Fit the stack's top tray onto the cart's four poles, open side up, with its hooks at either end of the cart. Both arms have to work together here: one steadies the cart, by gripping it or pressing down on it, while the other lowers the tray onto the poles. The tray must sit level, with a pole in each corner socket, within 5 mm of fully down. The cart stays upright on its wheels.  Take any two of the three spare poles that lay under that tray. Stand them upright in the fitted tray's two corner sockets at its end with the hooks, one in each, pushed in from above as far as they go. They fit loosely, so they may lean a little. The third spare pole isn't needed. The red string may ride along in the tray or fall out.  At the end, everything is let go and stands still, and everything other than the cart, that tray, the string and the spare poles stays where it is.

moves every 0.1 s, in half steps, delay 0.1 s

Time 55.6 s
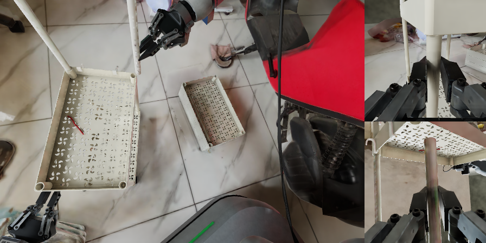C567 R488587326433539437569500427013e590500325 L444625257525500597597499475014e486582132

R488512506
R489512504500498500490
R488510503e502534501
R488512506e507536500
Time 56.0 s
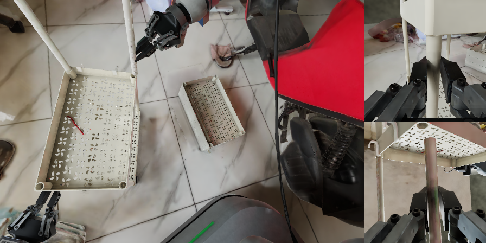C567 R486589327434539436570500428013e589504325 L444625257525500597597499475014e486582132

R489506504
R496504502
hold
hold
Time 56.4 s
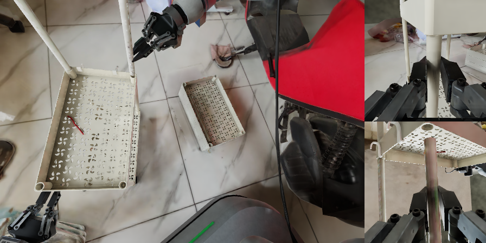C567 R485590327433538436569500428013e589508325 L444625257525500597597499475014e486582132

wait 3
R499508502
R500512503
R502516501
R499514502e506526499
R498516499e508530499
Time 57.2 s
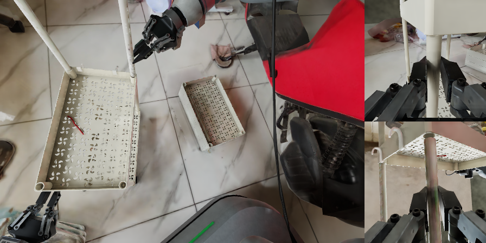C567 R484593327434539436569500428013e589510325 L444625257525500597597499475014e486582132

R499514502
R502516501
R502516501
R500512500
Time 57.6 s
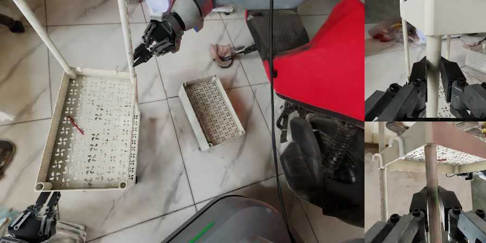C567 R484596328433539436569500428013e589515325 L444625257525500597597499475014e486582132

R500510500e508524496
R500512500e510528497
R499508502
R502508501
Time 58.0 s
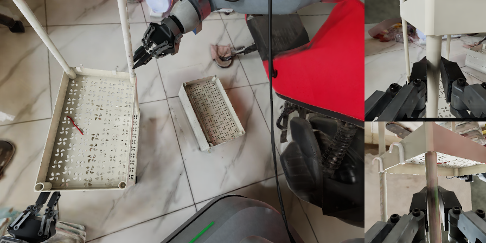C567 R484598328433538436569501428013e590517325 L444625257525500597597499475014e486582132

R504508498
R504508498
R504508498
R504508498
R504508498
R504508498
R504506498
R504506498
R504506498
R504506498
R504506498
R504506498
R504500498500500497533 L500500500500500500536
R504494498500500497533 L500500500500500500536
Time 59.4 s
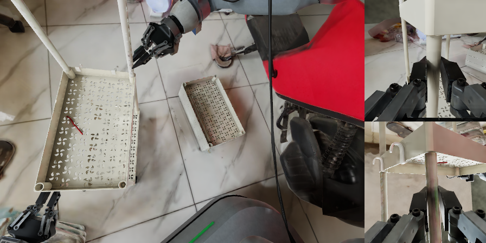C567 R484599328433539436569500428018e590518325 L444625257525500597597499475019e486582132

R503492500500500500527 L500502500500500500530
R496488505500500503510 L500502500500500500512
R511478516 L493502477
R522468527 L487502458
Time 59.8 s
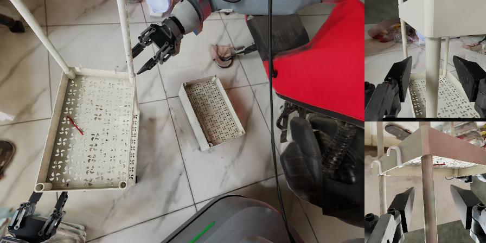C567 R486598327434539435570499428046e591517325 L444624256525499597597499475049e486582132

R522464534 L484506452
R509474522e520506497 L492506471
R506476515e518508496 L493506477
R509476514 L492504474
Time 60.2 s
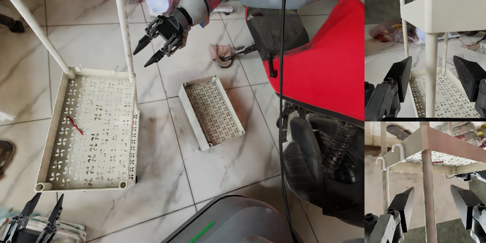C567 R490594332434539436569499428046e594517325 L443624249525499597597499475050e486580129

R509478517 L489504474
R508480516 L491504478
R505480514 L493504480
R505480514 L495506481
